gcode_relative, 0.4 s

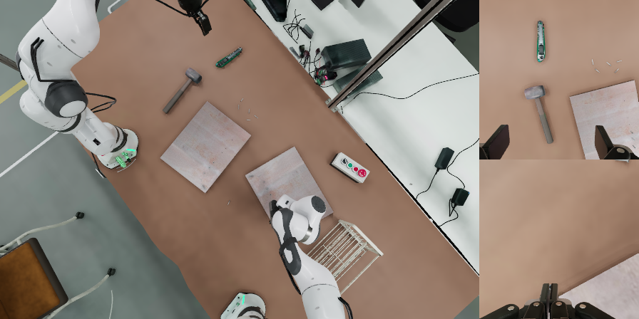R 348 -260 67, -50 1 -87, 55 78 -30, 5. L 565 505 507, 2 -5 -100, -2 -100 5, 88. Camera 325 -31 1357, 7 9 -99, 78 -62 0

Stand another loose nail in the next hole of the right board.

T1 G91 G1 X47.5 Y-15.7 Z1.9 A21.7 B12.6 C9.8 S0.3
T2 G91 G1 X0.0 Y0.0 Z0.0 A0.0 B0.0 C0.0 S88.4
